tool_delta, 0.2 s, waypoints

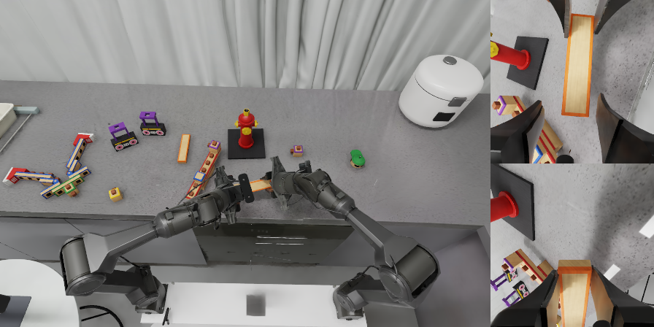R 75 769 436, -43 78 45, 23 58 -78, 31. L -29 742 396, 27 74 61, 24 57 -79, 55. Camera 870, 0 83 55, 100 0 0

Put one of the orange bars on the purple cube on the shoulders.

R500500500501500500469 L480486484499498482499
